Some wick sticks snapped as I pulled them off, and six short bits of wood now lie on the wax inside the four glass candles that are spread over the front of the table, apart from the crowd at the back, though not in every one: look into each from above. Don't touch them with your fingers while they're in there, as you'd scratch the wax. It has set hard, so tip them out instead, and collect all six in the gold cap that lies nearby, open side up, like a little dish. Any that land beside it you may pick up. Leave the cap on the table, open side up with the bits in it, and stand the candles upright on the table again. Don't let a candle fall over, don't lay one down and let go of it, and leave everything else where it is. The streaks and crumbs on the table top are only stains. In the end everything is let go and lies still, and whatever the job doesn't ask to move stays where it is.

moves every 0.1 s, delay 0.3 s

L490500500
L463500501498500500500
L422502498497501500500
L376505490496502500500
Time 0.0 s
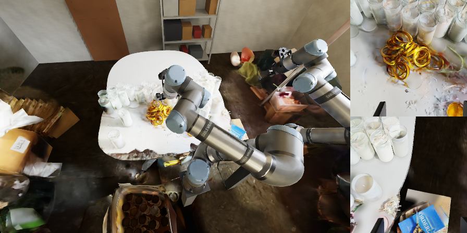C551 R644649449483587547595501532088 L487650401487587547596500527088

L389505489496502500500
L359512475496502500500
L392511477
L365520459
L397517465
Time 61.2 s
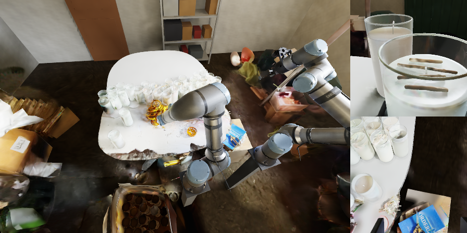C551 R644649449483587547595501532088 L562734449590538521523499403080

L500492500
L499495500
L499496501
L499497501
L499497501
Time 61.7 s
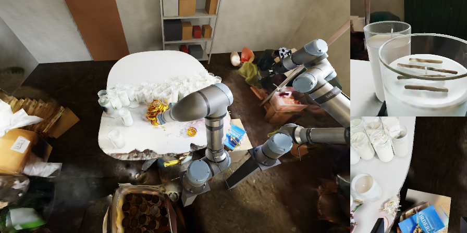C551 R644649449483587547595501532088 L562731448590538521523499403080

L499498501
L499498501
hold
hold
hold
hold
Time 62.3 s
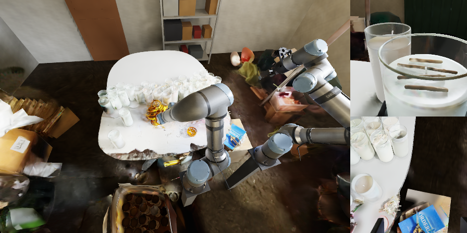C551 R644649449483587547595501532088 L562730448590538521523500403080

hold
L500501500501501500490
L500501499503502501490
L498501497506504503490
L497501495510506505490
L495501493515508508490
L493500491520511510490
L491500489524513512490
L490501487527516514490
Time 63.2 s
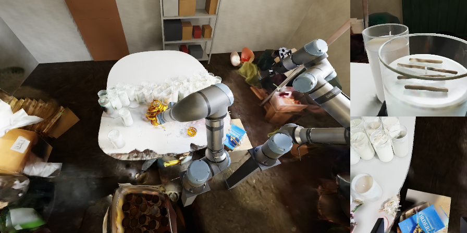C551 R644649449483587547595501532088 L561730448590539520520505402080

L488502486530518516490
L486502485533521518490
L484502484535523519490
L483502483536525520490
L482502482537527520490
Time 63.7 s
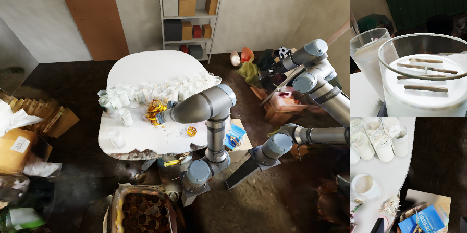C551 R644649449483587547595501532088 L558730445587545518504531405080

L481502482537528520490
L479502481537529520490
L479502482536530520490
L478502482535531520490
L478502482534531520490
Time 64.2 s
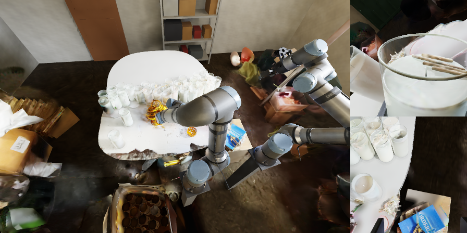C551 R644649449483587547595501532088 L553730440582556515472561426080

L478501483532531519490
L478501483530530518490
L479501485527529517490
L480501486525527516490
L482501487522525514490
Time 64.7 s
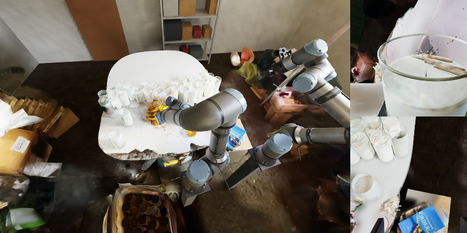C551 R644649449483587547595501532088 L547731435574566513441573466080

L484501488519522513490
L486501490516519511490
L489501492512515509490
L492501494508511506490
L495501496505507504490
